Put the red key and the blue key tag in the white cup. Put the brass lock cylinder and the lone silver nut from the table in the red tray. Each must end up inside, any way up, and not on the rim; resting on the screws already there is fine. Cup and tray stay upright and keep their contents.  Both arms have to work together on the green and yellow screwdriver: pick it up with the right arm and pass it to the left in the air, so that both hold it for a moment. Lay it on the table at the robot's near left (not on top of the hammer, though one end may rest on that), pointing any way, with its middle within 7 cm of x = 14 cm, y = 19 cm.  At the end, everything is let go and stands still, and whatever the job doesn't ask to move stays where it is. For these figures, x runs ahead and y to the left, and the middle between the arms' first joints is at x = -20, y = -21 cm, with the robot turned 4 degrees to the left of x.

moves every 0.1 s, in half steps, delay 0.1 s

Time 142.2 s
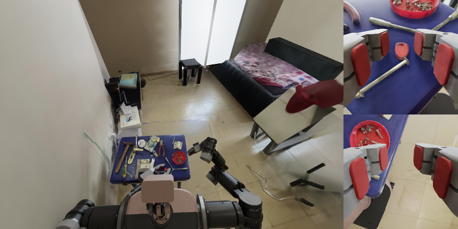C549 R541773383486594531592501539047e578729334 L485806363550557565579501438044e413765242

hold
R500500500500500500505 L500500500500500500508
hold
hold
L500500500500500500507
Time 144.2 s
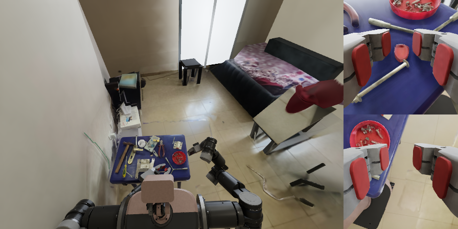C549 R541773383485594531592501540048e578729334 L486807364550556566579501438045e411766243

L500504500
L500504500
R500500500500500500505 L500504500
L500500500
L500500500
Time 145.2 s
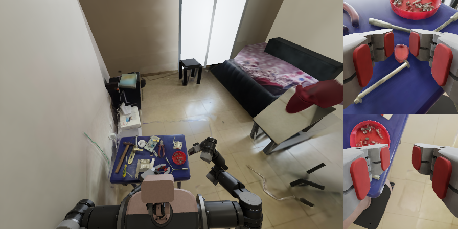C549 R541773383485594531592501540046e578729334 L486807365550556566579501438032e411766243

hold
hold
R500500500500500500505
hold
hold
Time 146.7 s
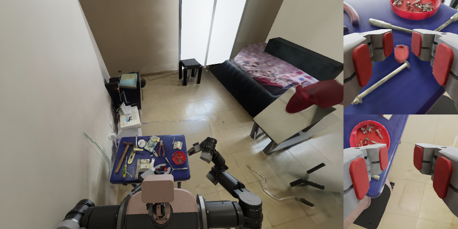C549 R541773383485594531592501540044e578729334 L486807365550556566579501438035e411766243

hold
hold
hold
hold
R500500500500500500505
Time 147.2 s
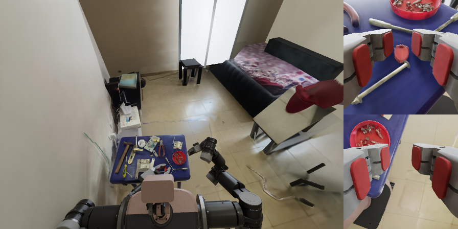C549 R541773383485594531592501540045e578729334 L486807365550556566579501438035e411766243

hold
hold
hold
hold
hold
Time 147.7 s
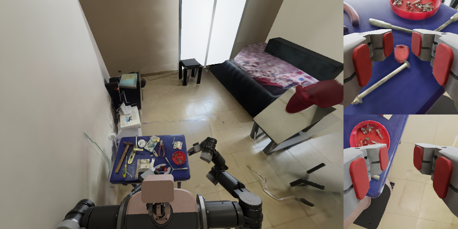C549 R541773383485594531592501540047e578729334 L486807365550556566579501438035e411766243

hold
R500500500500500500506
hold
hold
hold
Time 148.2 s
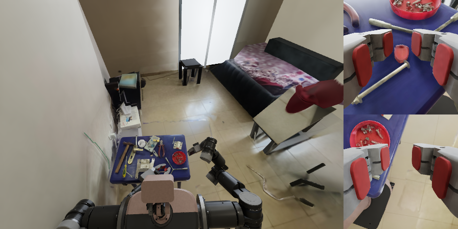C549 R541773383485594531592501540045e578729334 L486807365550556566579501438035e411766243

hold
hold
hold
R500500500500500500505
hold
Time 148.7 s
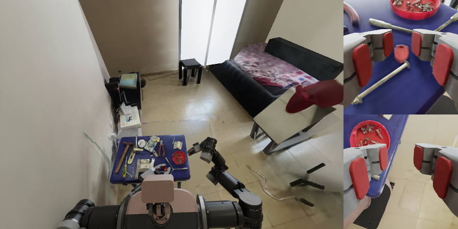C549 R541773383485594531592501540047e578729334 L486807365550556566579501438035e411766243

hold
R500500500500500500505
hold
hold
hold
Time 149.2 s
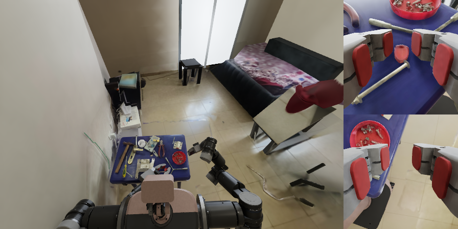C549 R541773383485594531592501540045e578729334 L486807365550556566579501438035e411766243

hold
hold
hold
hold
hold
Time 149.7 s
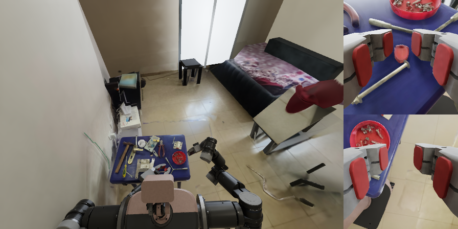C549 R541773383485594531592501540046e578729334 L486807365550556566579501438035e411766243

hold
R502500499500500500505
L499500496
L496500495
L496500493
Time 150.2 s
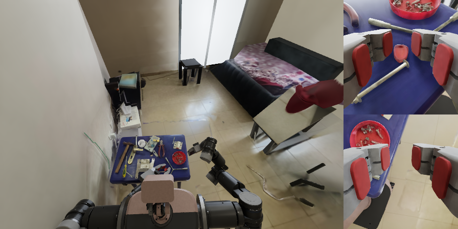C549 R541773383485594531592501540044e578729334 L486807364551556566579501438035e411766243

L496502493
L496502495
L499502498500500500507
hold
hold
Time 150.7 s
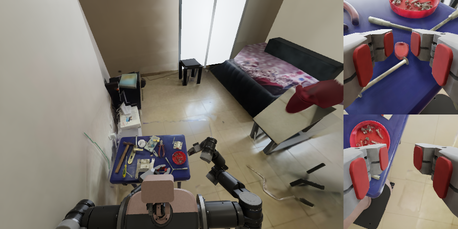C549 R541773383485594531592501540045e578729334 L485807363551556566579501438035e410765242

hold
R500500500500500500506
hold
hold
hold
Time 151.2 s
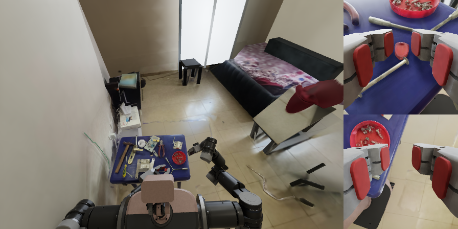C549 R541773383485594531592501540048e578729334 L485807363551556566579501438035e410765242

hold
hold
hold
hold
hold
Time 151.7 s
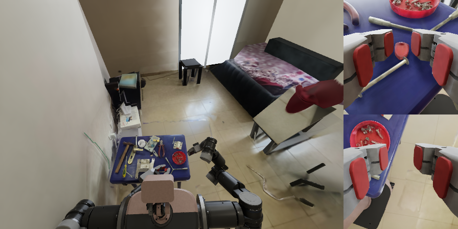C549 R541773383485594531592501540048e578729334 L485807363551556566579501438035e410765242

hold
R500500500500500500505
hold
hold
hold
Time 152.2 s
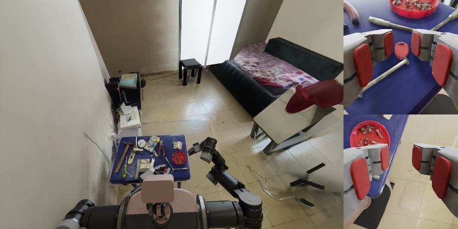C549 R541773383485594531592501540046e578729334 L485807363551556566579501438035e410765242

hold
hold
hold
R498500501500500500505
hold
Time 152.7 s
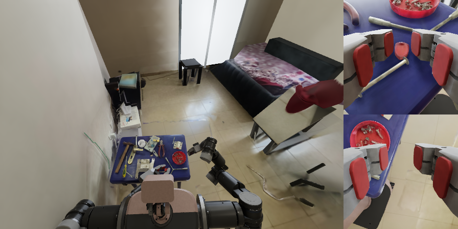C549 R541773383485594531592501540048e578729334 L485807363551556566579501438035e410765242

hold
hold
hold
hold
hold
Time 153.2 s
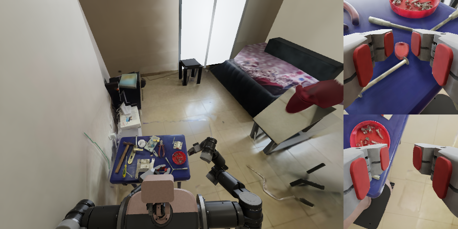C549 R541773383485594531592501540043e578729334 L485807363551556566579501438035e410765242

R500500500500500500506
hold
hold
hold
hold
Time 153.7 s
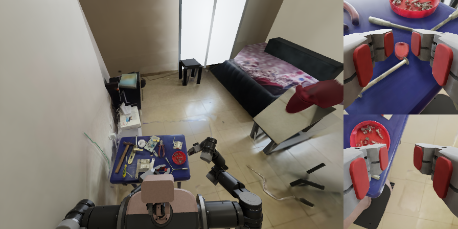C549 R541773383485594531592501540049e578729334 L485807363551556566579501438035e410765242

hold
hold
hold
hold
hold
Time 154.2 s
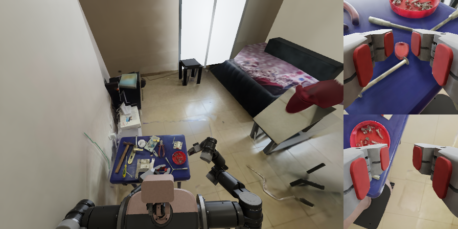C549 R541773383485594531592501540043e578729334 L485807363551556566579501438035e410765242

R500500500500500500505
hold
hold
R500500500500500500505
hold
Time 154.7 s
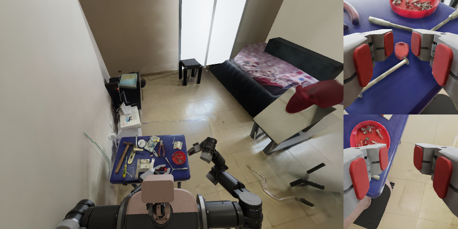C549 R541773383485594531592501540048e578729334 L485807363551556566579501438035e410765242

hold
hold
hold
hold
hold
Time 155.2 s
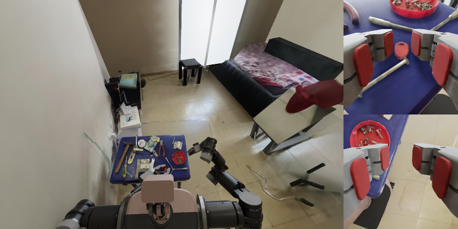C549 R541773383485594531592501540044e578729334 L485807363551556566579501438035e410765242

L500502500500500500489
L500502500500500500489
hold
R500500500500500500506
hold
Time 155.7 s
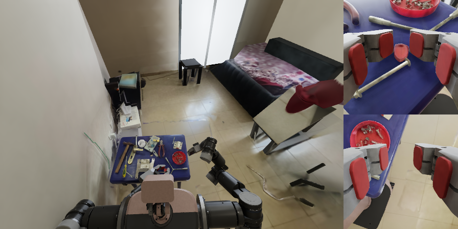C549 R541773383485594531592501540048e578729334 L485807363550556566579502438023e410765242

hold
hold
L498498501
hold
L500498500
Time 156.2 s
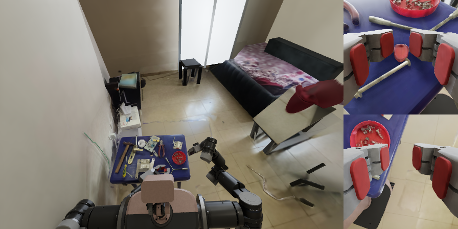C549 R541772383485594531592501540045e578729334 L485807363551556566579501438022e411765242

L500484500
L500472500
L503452518496500501500
R500500500500500500505 L506438534495500504500
L509442535497500503500
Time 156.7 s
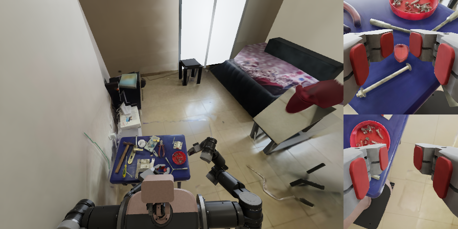C549 R541772383485594531592501540048e578729334 L485801365549560563579501438022e415765247

L506460527
R500500500500500500505 L502482514e525492522
L502494506
hold
hold
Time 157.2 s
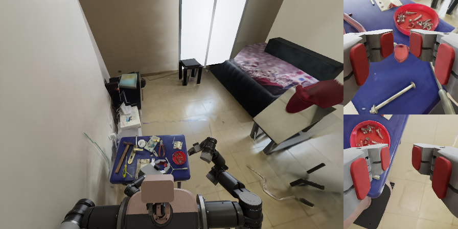C549 R541772383485594531592501540046e578729334 L486795369549560563579501438022e423764253

hold
hold
hold
R500500500500500500505
hold
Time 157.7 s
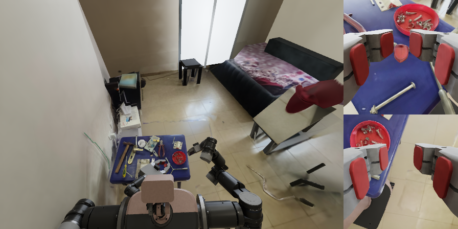C549 R541772383485594531592501540047e578729334 L486795369549560563579501438022e423764254

hold
R500500500500500500505
hold
hold
hold
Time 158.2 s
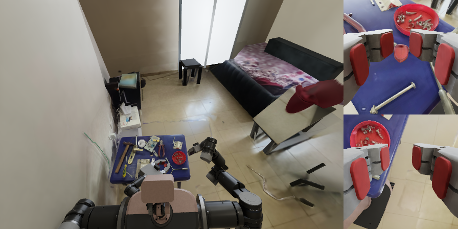C549 R541772383485594531592501540045e578729334 L486795369549560563579501438022e423764254

hold
hold
hold
R500500500500500500505
hold
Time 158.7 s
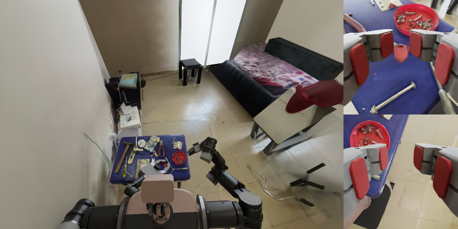C549 R541772383485594531592501540047e578729334 L486795369549560563579501438022e423764254

hold
R500500500500500500505
hold
hold
hold
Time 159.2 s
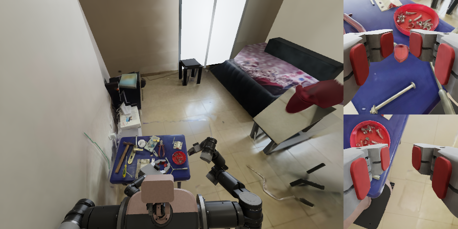C549 R541772383485594531592501540045e578729334 L486795369549560563579501438022e423764254

hold
hold
hold
R500500500500500500505
hold
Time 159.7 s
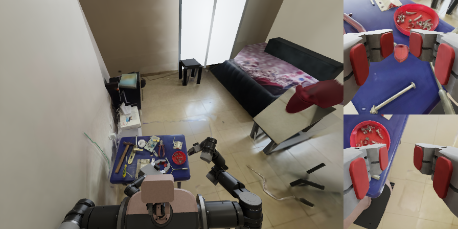C549 R541772383485594531592501540047e578729334 L486795369549560563579501438022e423764254

hold
R500500500500500500505
hold
hold
hold
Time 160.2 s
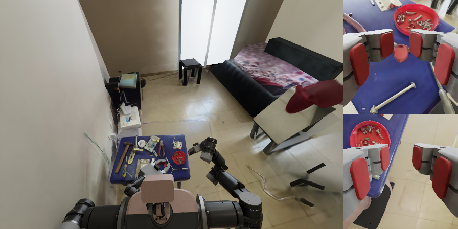C549 R541772383485594531592501540044e578729334 L486795369549560563579501438022e423764254

hold
hold
hold
R500500500500500500505
hold
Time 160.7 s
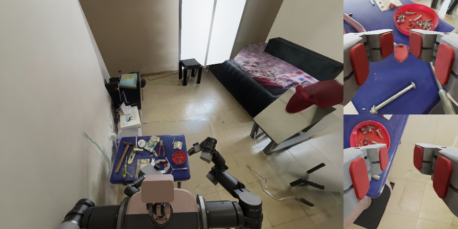C549 R541772383485594531592501540048e578729334 L486795369549560563579501438022e423764254

hold
hold
hold
hold
hold
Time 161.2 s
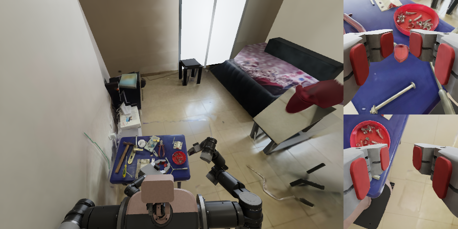C549 R541772383485594531592501540042e578729334 L486795369549560563579501438022e423764254

R502500499500500500506
hold
hold
R500500500500500500505
hold
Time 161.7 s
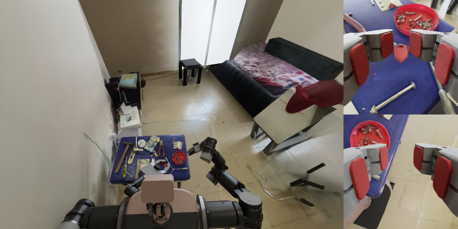C549 R541772383485594531592501540048e578729334 L486795369549560563579501438022e423764254

hold
hold
hold
hold
hold
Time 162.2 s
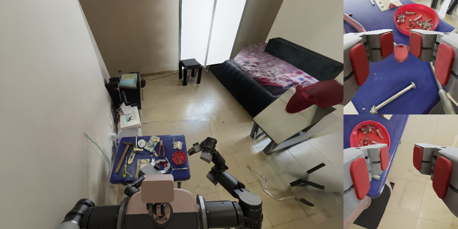C549 R541772383485594531592501540045e578729334 L486795369549560563579501438022e423764254

R500500500500500500505
hold
hold
hold
hold
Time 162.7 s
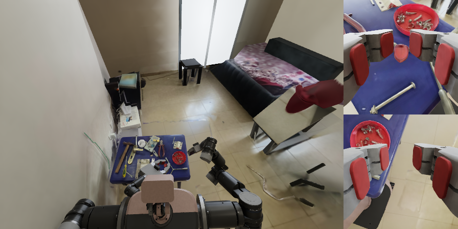C549 R541772383485594531592501540047e578729334 L486795369549560563579501438022e423764254

hold
hold
R500500500500500500505
hold
hold
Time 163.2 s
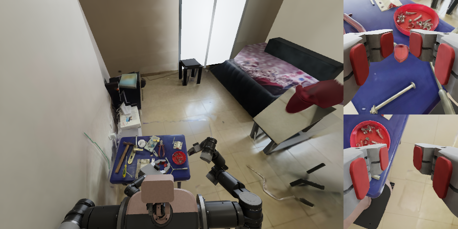C549 R541772383485594531592501540045e578729334 L486795369549560563579501438022e423764254

hold
hold
hold
hold
hold
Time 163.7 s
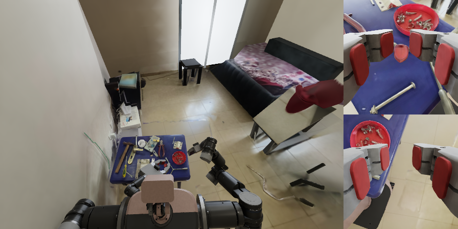C549 R541772383485594531592501540046e578729334 L486795369549560563579501438022e423764254

hold
hold
R500500500500500500506
hold
hold
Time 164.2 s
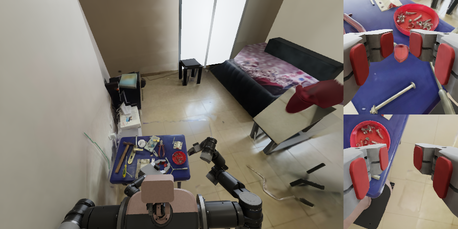C549 R541772383485594531592501540043e578729334 L486795369549560563579501438022e423764254

hold
hold
hold
hold
hold
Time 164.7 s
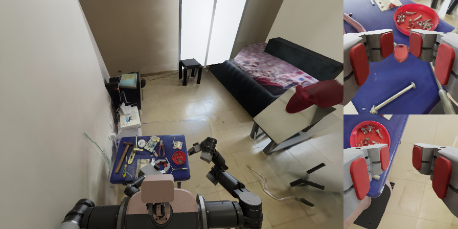C549 R541772383485594531592501540049e578729334 L486795369549560563579501438022e423764254

hold
hold
R500500500500500500505
hold
hold
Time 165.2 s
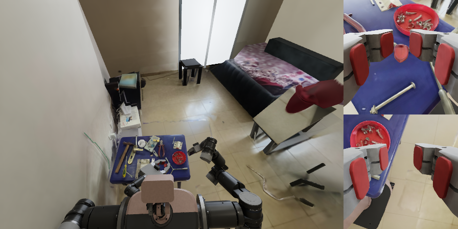C549 R541772383485594531592501540043e578729334 L486795369549560563579501438022e423764254

hold
hold
hold
hold
R500500500500500500505
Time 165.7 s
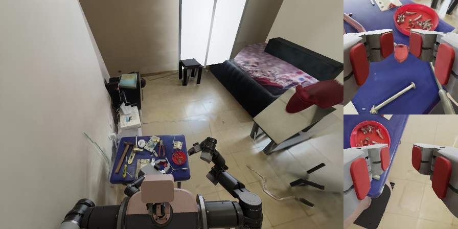C549 R541772383485594531592501540049e578729334 L486795369549560563579501438022e423764254

hold
hold
hold
hold
hold
